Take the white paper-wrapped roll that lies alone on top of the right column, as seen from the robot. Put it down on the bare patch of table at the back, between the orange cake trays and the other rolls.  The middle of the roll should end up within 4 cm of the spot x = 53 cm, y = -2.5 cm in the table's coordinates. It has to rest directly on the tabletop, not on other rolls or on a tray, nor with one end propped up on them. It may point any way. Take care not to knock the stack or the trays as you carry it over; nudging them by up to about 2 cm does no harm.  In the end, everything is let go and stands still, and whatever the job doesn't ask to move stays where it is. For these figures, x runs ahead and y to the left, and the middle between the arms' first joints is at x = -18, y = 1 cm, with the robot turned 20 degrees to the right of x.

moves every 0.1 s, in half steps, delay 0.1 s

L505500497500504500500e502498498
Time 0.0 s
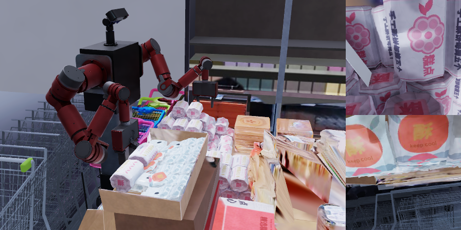C520 R454673600503600500464501407078e416656586 L551683800503600501594497466078e499653782

L514502491498512500500e507492497
L527502479496524501500e513484495
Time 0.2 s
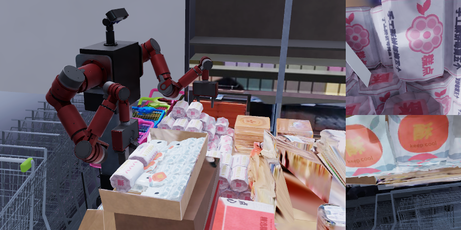C520 R454673600503600500464501407078e416656586 L552683800504600501593497464078e499653782

L537502467493534503500e520474492
L546504456492542500500e522468490
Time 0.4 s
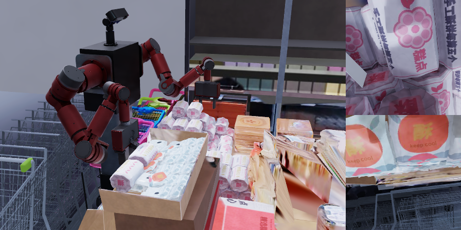C520 R454673600503600500464501407078e416656586 L556684797503600499588497453078e501651781

L550504445490552500500e525462489
L551504431485558501500e527454487
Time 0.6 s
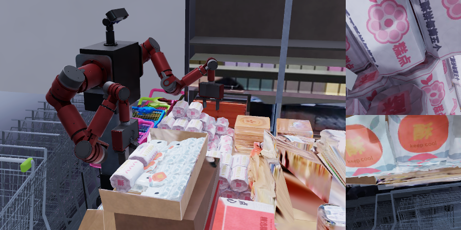C520 R454673600503600500464501407078e416656586 L561685792502600495578495438078e503647780

L549502416480562498500e527448487
L542498404476566495500e525446487
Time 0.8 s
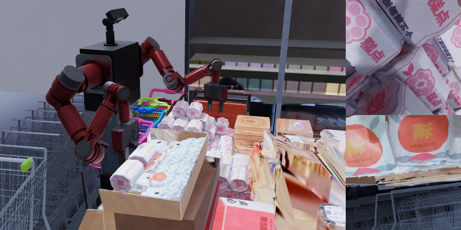C520 R454673600503600500464501407078e416656586 L567685783500599488561490422078e506642779

L534494393475566495500e523444488
L524488382473566493500e523440488
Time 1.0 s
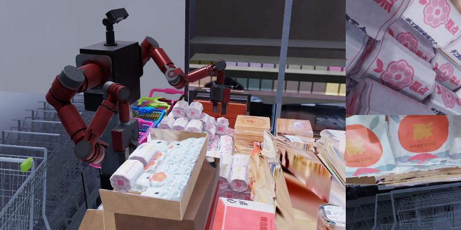C520 R454673600503600500464501407078e416656586 L571686772498598479539481410078e509636778

L512480380469564490500e517440487
L500474376467560489500e514442491
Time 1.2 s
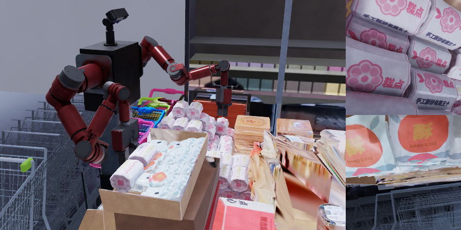C520 R454673600503600500464501407078e416656586 L573684759494595469514470406078e511630777

L491468380468556487500e512446492
L483464391470550488500e507450493
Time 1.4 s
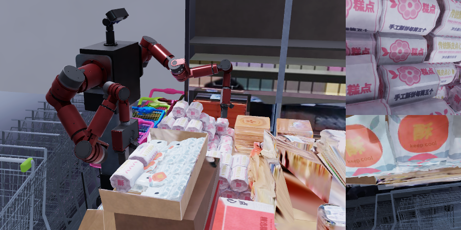C520 R454673600503600500464501407078e416656586 L573682745490591459491458410078e513624775

L478464404474542489500e507456495
L479466420478534489500e503464495
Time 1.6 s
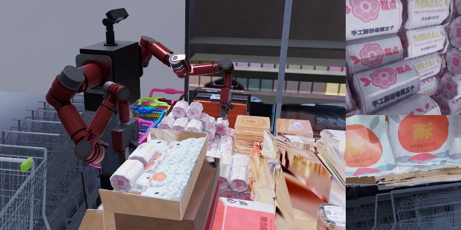C520 R454673600503600500464501407078e416656586 L571678734486586451472450418078e514619775

L481472441483524493500e503474496
L488484467491512496500e500484498
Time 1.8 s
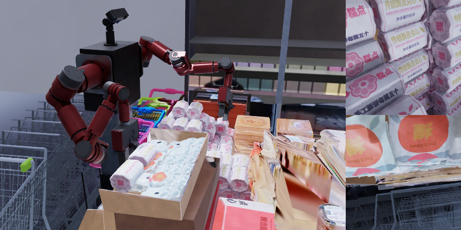C520 R454673600503600500464501407078e416656586 L569675726483583447461445426078e514615774

L496494487e502494500
hold
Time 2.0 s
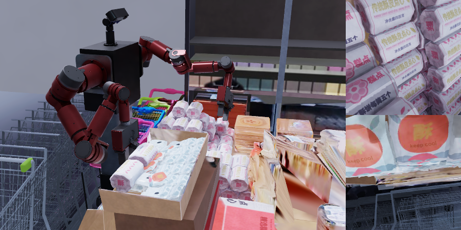C520 R454673600503600500464501407078e416656586 L568674723483582445458443429078e514614774

hold
hold
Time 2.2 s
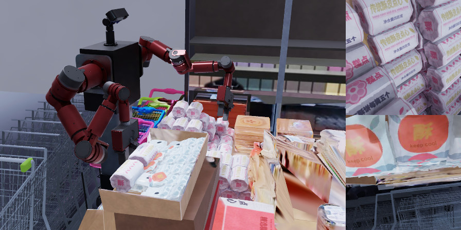C520 R454673600503600500464501407078e416656586 L568673723482581445458443429078e514614774

hold
L497502495498502500500e500500500
L494506480494506499500e502500502
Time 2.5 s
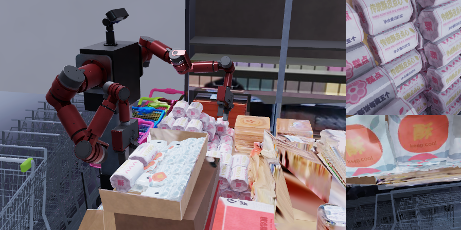C520 R454673600503600500464501407078e416656586 L568673722482581445458443430078e514614774

L487512461486512497500e503502505
L480516445478516496500e503502505
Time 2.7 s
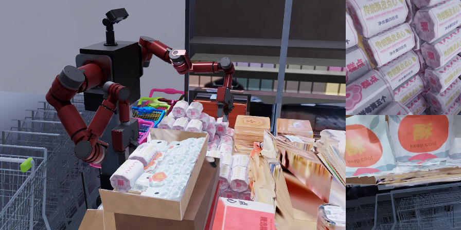C520 R454673600503600500464501407078e416656586 L567674719481579442455441433078e514614775

L473518429473516494500e503502507
L466516418467516493500e503504507
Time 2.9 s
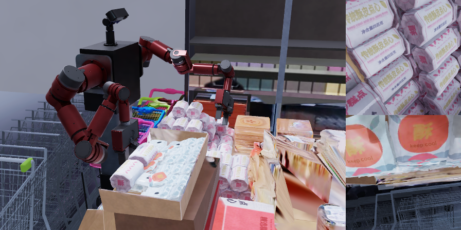C520 R454673600503600500464501407078e416656586 L565676712479574436450436442078e515614775

L457510408461516492500e506504509
L450502402459512492500e508504512
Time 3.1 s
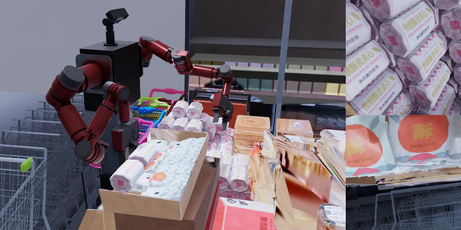C520 R454673600503600500464501407078e416656586 L561677702477565427444430455078e516614776

L445494399457508491500e508504512
L441482398455504493500e509508514
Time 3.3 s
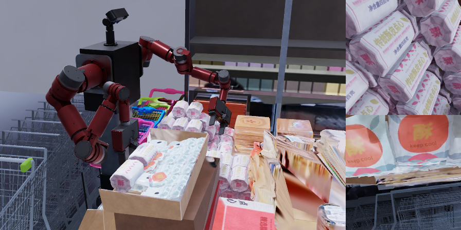C520 R454673600503600500464501407078e416656586 L555678691477553419440426469078e516615777

L440474404458498496500e511508516
L437478416466492495500e513502519
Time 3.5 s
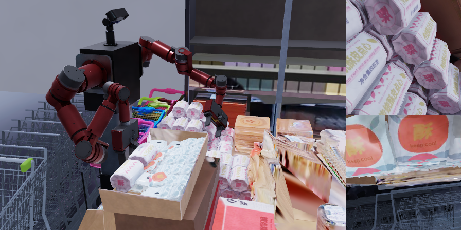C520 R454673600503600500464501407078e416656586 L549674679478538410438424483078e517615778

L435478428473488494500e511502518
L440462435474486497500e509504516
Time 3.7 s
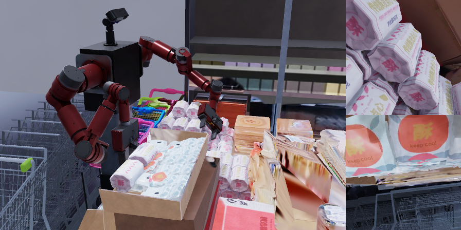C520 R454673600503600500464501407078e416656586 L542672670483527405436424490078e518616780

L437470449482486498500e507506514
L435474458489486502500e507504514
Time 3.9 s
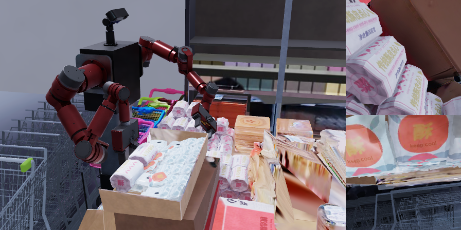C520 R454673600503600500464501407078e416656586 L536668663489519402435424493078e519616782

L429478469497488504500e507504514
L423480478502494500500e507502514
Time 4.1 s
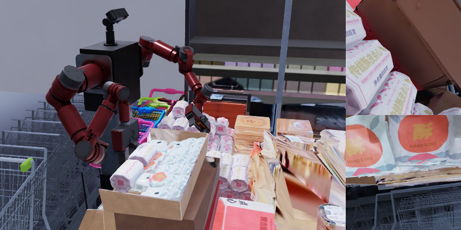C520 R454673600503600500464501407078e416656586 L529666659494516401436424491078e520616783

L425482489506498501500e506502511
L423486497510500500500e506502511
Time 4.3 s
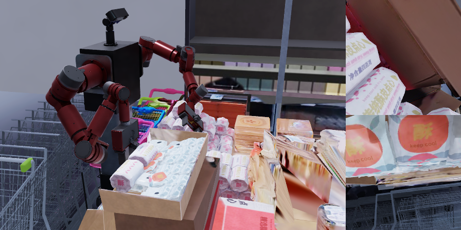C520 R454673600503600500464501407078e416656586 L521664657497518402437424488078e521617785

L426486502508502500500e506502509
L432486505508506500500e505502507
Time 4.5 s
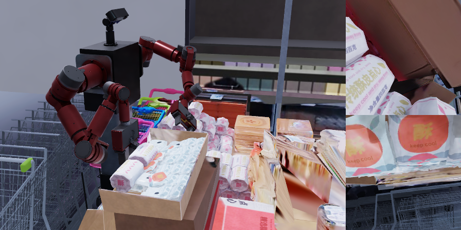C520 R454673600503600500464501407078e416656586 L512663656497522402436424485078e521617786

L445494509508506500500e503498505
L460490506504504499500e503504507
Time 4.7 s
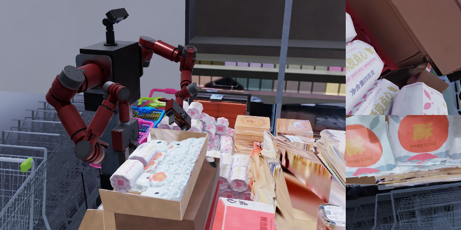C520 R454673600503600500464501407078e416656586 L506662657495525403436425484078e522617787

L477496504e502502502
L491500502e500500500
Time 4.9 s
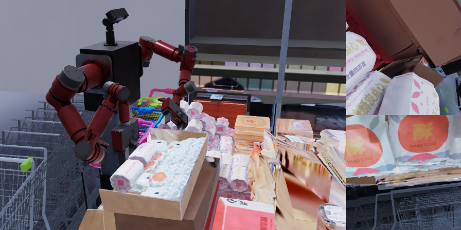C520 R454673600503600500464501407078e416656586 L502661658494527404436425483078e522617787

hold
hold
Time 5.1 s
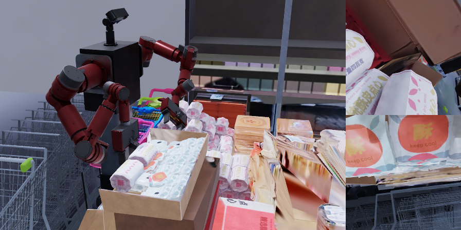C520 R454673600503600500464501407078e416656586 L501661658494527404436425483078e522617787

hold
hold
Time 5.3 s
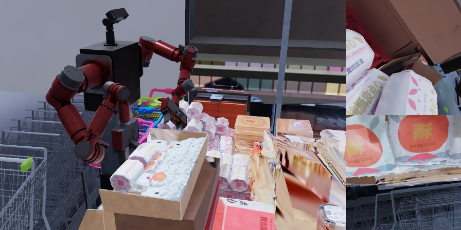C520 R454673600503600500464501407078e416656586 L501661658494527404436425483078e522617787

L500500498502502498500e499488494
L499498496504500493500e498488491
L498496489505498485500e494500491
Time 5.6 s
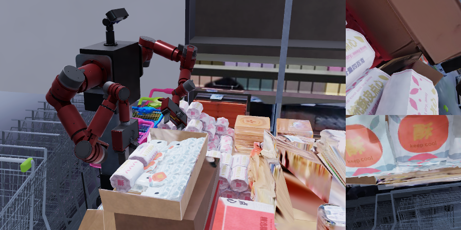C520 R454673600503600500464501407078e416656586 L501661658494528404435426483078e522616787

L495496487505498483500e491500486
L493500484509498477500e489500482
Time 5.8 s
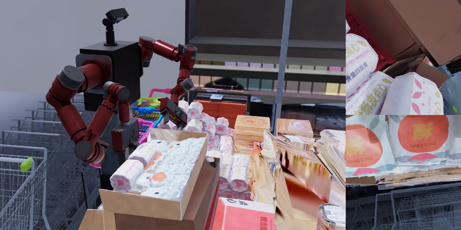C520 R454673600503600500464501407078e416656586 L502661657497530405430431480078e521616785

L487498485511502474500e486500479
L482500486516504473500e484500476
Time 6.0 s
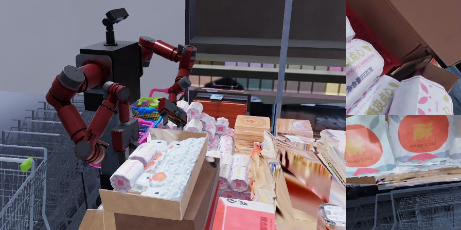C520 R454673600503600500464501407078e416656586 L501661655501534406424439477078e520616783

L478502489518504471500e483500474
L471502494520508469500e481500474
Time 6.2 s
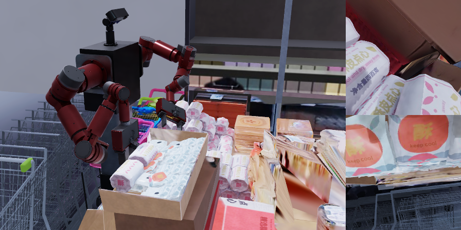C520 R454673600503600500464501407078e416656586 L500661654505540408418450474078e518616781

L464502499522514470500e481500474
L458504504524516472500e480500476
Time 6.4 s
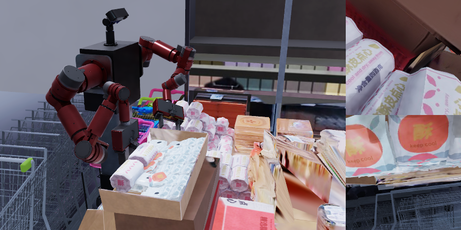C520 R454673600503600500464501407078e416656586 L497661654508547412411463473078e516617778

L455506509526518475500e478500475
L451504513525522476500e480498476
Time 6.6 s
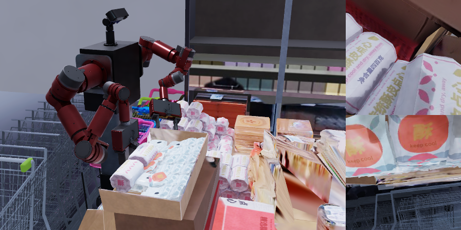C520 R454673600503600500464501407078e416656586 L494662655509554416407475474078e514617776

L450502514523524478500e480498478
L452502517522524482500e482498480
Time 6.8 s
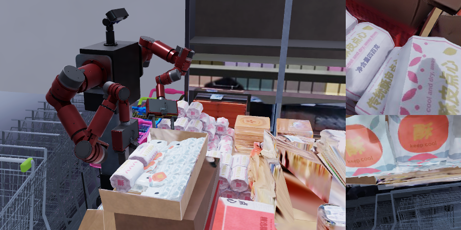C520 R454673600503600500464501407078e416656586 L489662656508561421403486480078e512617774

L456502518519522485500e485498483
L460500514515520489500e486498487
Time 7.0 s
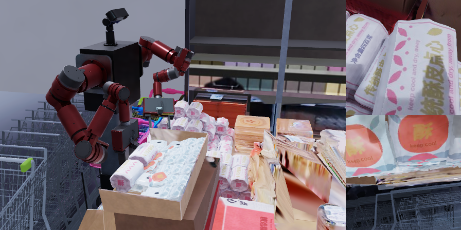C520 R454673600503600500464501407078e416656586 L485662658506567426401494486078e510617772

L467500512512518492500e490498490
L478500506507512497500e495498495
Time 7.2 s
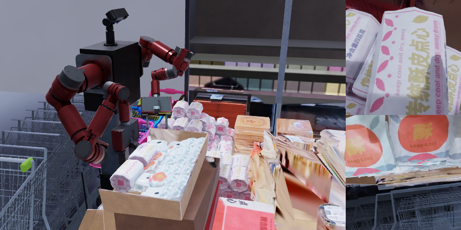C520 R454673600503600500464501407078e416656586 L482662660505571429400499492078e509617770

L487502502e498498498
L491504502
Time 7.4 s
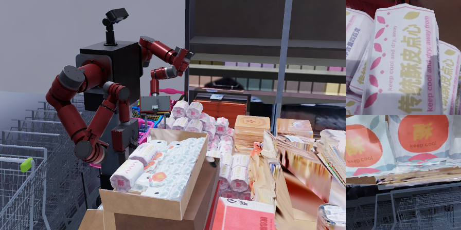C520 R454673600503600500464501407078e416656586 L481662660504572430400500495078e509617770

L492502500
L492502500
L492504500
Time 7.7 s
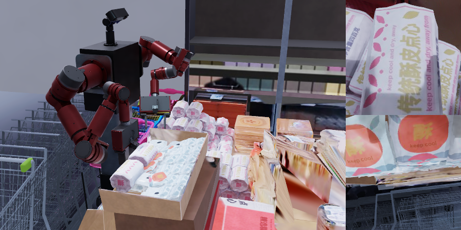C520 R454673600503600500464501407078e416656586 L481662660503572431400500495078e509617770

L496502501
hold
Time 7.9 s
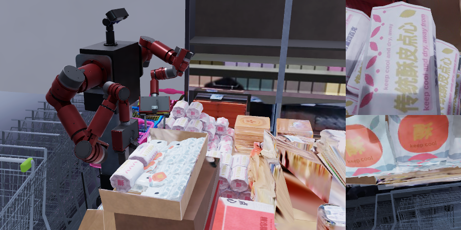C520 R454673600503600500464501407078e416656586 L480662661503572431400499496078e509617770

hold
hold
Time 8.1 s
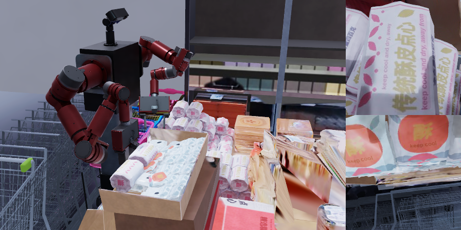C520 R454673600503600500464501407078e416656586 L480662661502572431400499496078e509617770

L502518500e498506500
L505550503506502499500e496520501
L507556505508504500500e494524501
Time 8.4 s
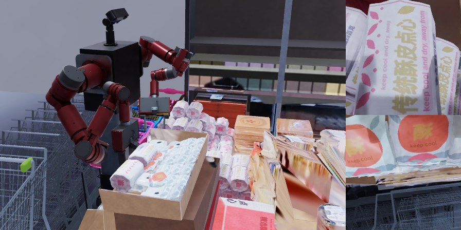C520 R454673600503600500464501407078e416656586 L481665661502573431400500497078e508618770

L500528502e498512502
L500508502
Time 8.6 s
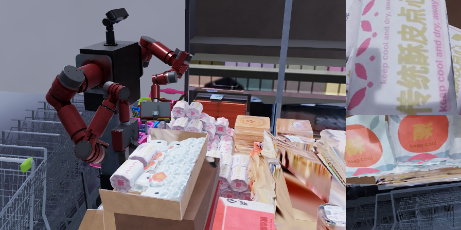C520 R454673600503600500464501407078e416656586 L481670661501574433400500498078e508620770

hold
hold
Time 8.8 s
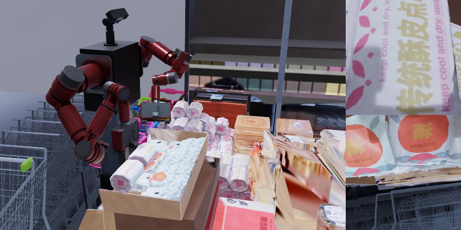C520 R454673600503600500464501407078e416656586 L481671661501574433400500498078e508620770

hold
L500500500500498500460
L500500500500500500460
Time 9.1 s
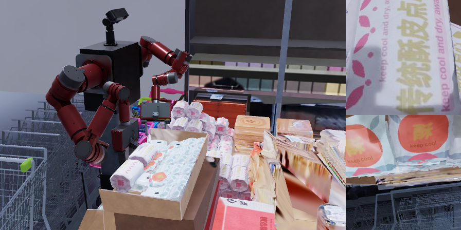C520 R454673600503600500464501407078e416656586 L481671661502574433400500498075e508620770

L500500500500500500460
L500500500500498500460
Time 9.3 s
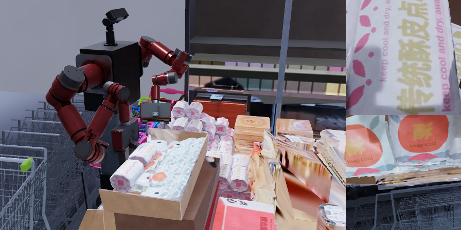C520 R454673600503600500464501407078e416656586 L481671661501574433400500498071e508620770

L500500500500500500460
L500488500
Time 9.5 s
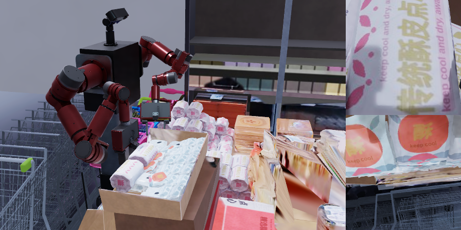C520 R454673600503600500464501407078e416656586 L481671661502574433400500498071e508620770

L500476500
L500470500
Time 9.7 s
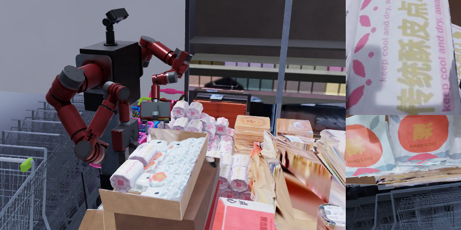C520 R454673600503600500464501407078e416656586 L481669661501575433400500498071e508619770

L500470500
L502472498e496508497
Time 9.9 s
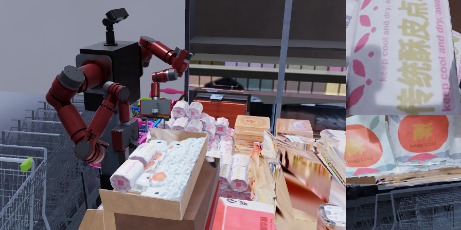C520 R454673600503600500464501407078e416656586 L481666661501575433400500498071e508618770

L502484498e494518499
L498484500
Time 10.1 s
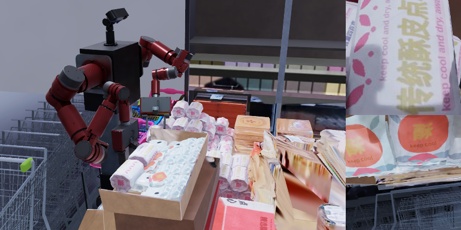C520 R454673600503600500464501407078e416656586 L481664661502575433400500498071e508618770

L500476500
L500472498
